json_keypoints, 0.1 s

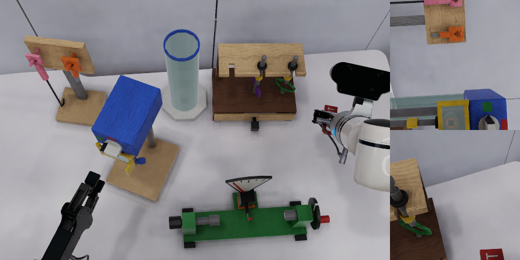R 469 -277 136, 52 -17 -84, -30 -95 0, 25. L 333 178 256, 89 -46 0, 0 0 100, 29. Camera 133 33 914, 39 -4 -92, -9 -100 0
{"right": {"points": [406.3, -257.2, 236.4, 475.7, -256.0, 135.9, 462.0, -298.9, 136.1]}, "left": {"points": [226.5, 233.0, 256.0, 333.3, 178.3, 280.5, 333.3, 178.3, 231.5]}}

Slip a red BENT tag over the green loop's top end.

{"right": {"points": [437.9, -239.2, 285.7, 506.7, -244.3, 186.1, 496.9, -275.0, 186.2]}, "left": {"points": [226.7, 233.0, 256.1, 333.5, 178.3, 280.8, 333.5, 178.3, 231.3]}}
